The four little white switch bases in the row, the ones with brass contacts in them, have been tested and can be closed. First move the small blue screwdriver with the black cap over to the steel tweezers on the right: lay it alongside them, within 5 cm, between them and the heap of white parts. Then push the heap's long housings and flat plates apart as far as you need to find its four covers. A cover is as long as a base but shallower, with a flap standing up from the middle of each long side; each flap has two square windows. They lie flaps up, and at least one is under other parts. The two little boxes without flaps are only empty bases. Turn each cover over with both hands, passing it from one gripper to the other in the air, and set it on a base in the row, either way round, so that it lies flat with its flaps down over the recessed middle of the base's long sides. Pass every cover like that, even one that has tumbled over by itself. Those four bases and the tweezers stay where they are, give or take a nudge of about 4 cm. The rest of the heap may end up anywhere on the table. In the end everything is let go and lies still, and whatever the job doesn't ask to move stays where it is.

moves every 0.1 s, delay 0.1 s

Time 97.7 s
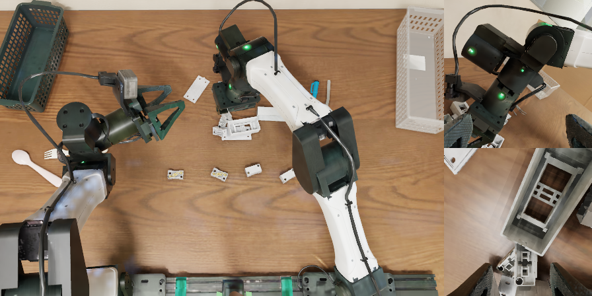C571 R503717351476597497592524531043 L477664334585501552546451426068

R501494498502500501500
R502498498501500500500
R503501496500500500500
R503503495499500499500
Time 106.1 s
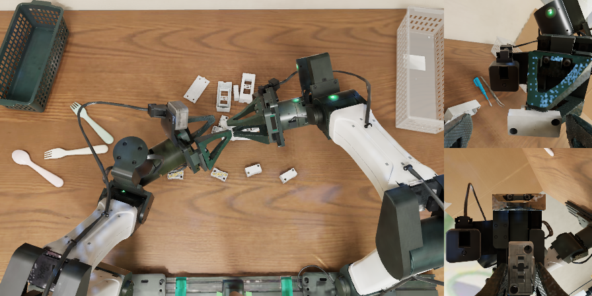C571 R502669319403517483523583450020 L499670321584503554546444431069

L506499496500502500500
L507499496501502500500
L504499498
L502499499
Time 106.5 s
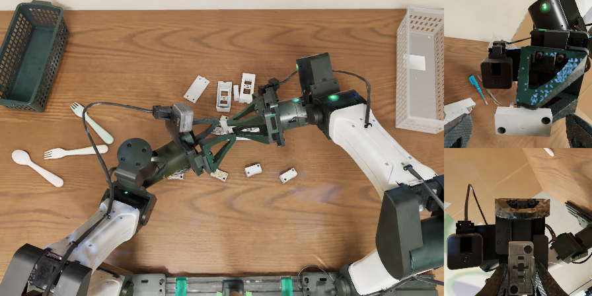C571 R502669319403517483523583450020 L501670319585504552545444430069

hold
hold
L500499500500500500462
L500499500500500500462
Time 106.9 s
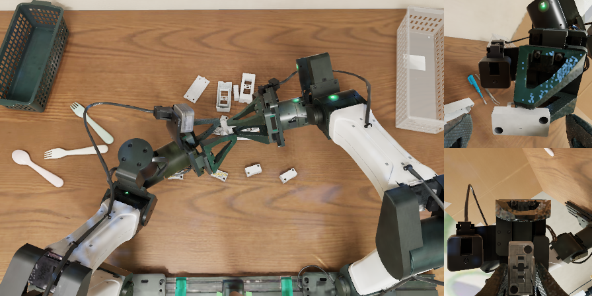C571 R502669319403517483523583450020 L502670319586504552545444430069

L500499500500500500482
L500499501500500500495
L500499501500500500495
L500499501500500500495
L500499501500500500505
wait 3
R500500500500500500537
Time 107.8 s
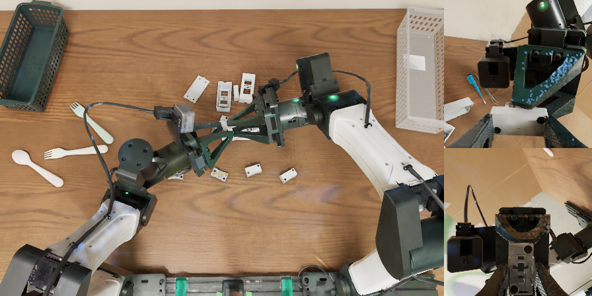C571 R502669319403518484524583450020 L502670319586504551545444430036

R500500500500500500537
R500500500500500500519 L500498501
L500498501
L500498501
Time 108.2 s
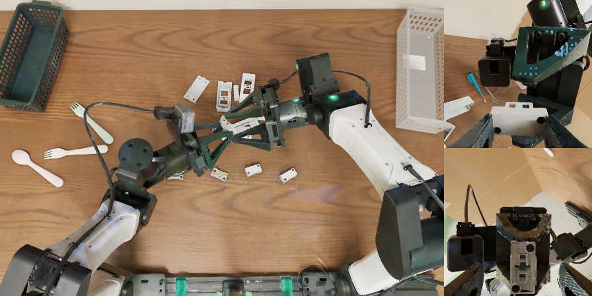C571 R502669319403518484524583450056 L502670319586504551545444430036

L500498501
R507500506500502500500 L496498504501499500500
R514500512500505500500 L492498507501497500500
R522504523503508495500 L489505505496496505500
R526508529504510491500 L486511502492495510500
R516512530509507485500 L484509500492495513500
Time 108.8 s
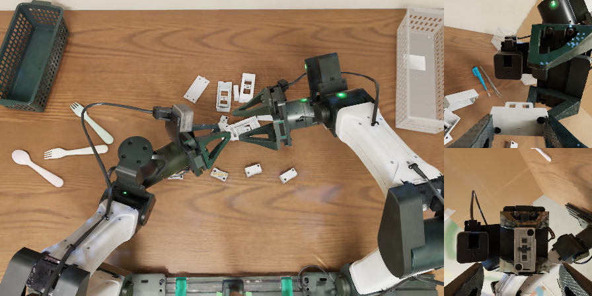C571 R506670320403519487523581446056 L501672319585508552547442434036

R506517529511503481500 L484503501495495515500
R499523525511500478495 L483504503495495516500
R497526524511499477495 L483506503495494517500
R494526521510498476495 L482507504495494518500
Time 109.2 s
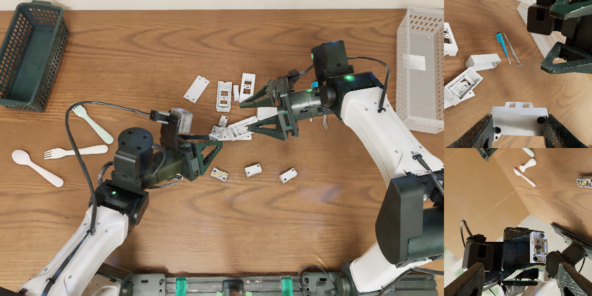C571 R511673327406534493532579447055 L496680316579533551559438448036

R494526521509498476500 L482508504494494518500
R495526521509499476500 L482508505494495518500
R497527521509499475500 L483509505493495518500
R497527521508499475495 L483511504492495518500
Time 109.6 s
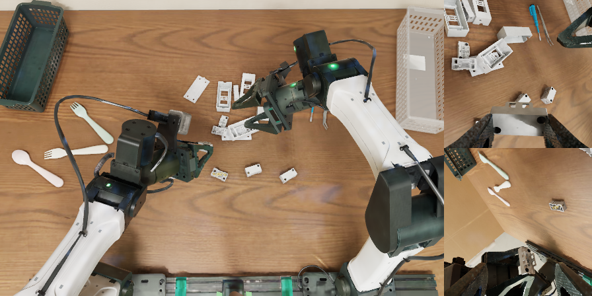C571 R508681331418557493553572455050 L490685314566558548575446463036

R497527522508499475495 L483516504490495519500
R498527522507500475495 L482518503489495519500
R499527521507500474500 L484518502489496519500
R499526522508500474500 L485518502489497519500
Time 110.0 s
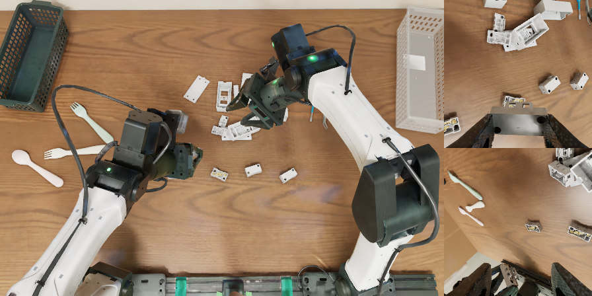C571 R506687334433574495569560460044 L484691313549577541587457476036

R499526522508500474500 L485518501488497519500
R500526522507501474500 L484519501488496519500
R500525522507501474500 L484519501488496519500
R500525523508501475494 L483519500487495519500
